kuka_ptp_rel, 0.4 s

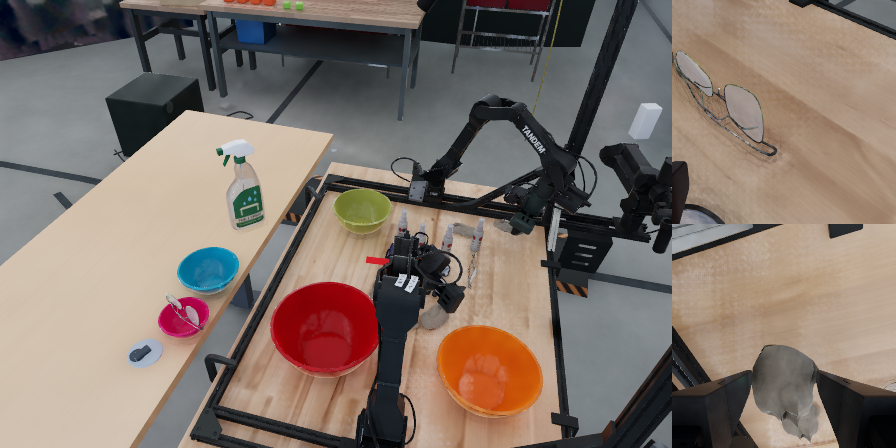R joints 62 112 78 -70 3 169, -260 -313 65, 24 -6 -97, 27 96 1, 53. L joints 5 108 52 23 44 26, -85 4 112, -65 -64 -41, -70 71 -1, 79. Camera -33 887 981, 21 -74 -64, -96 -27 0

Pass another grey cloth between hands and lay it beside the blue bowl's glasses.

R: PTP_REL {A1 -1.93, A2 0.41, A3 1.22, A4 0.20, A5 0.68, A6 -5.52}
R: GRIP(47.0)
L: GRIP(79.6)
